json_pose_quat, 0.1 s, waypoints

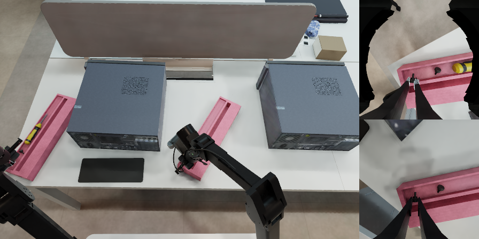R 350 -42 63, 17 18 -97, 72 -69 0, 12. L 337 661 67, 12 21 -97, 86 -51 -1, 12. Camera -4 -2 999, 50 -1 -86, 0 -100 1
{"right": {"position": [0.350, -0.042, 0.063], "rotation": [0.048, -0.912, -0.390, -0.115], "gripper": 0.012}, "left": {"position": [0.337, 0.661, 0.067], "rotation": [0.064, -0.862, -0.492, -0.106], "gripper": 0.012}}

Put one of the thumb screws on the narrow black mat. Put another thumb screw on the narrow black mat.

{"right": {"position": [0.344, -0.022, 0.095], "rotation": [0.046, -0.913, -0.387, -0.120], "gripper": 0.000}, "left": {"position": [0.335, 0.632, 0.098], "rotation": [0.064, -0.862, -0.491, -0.110], "gripper": 0.000}}
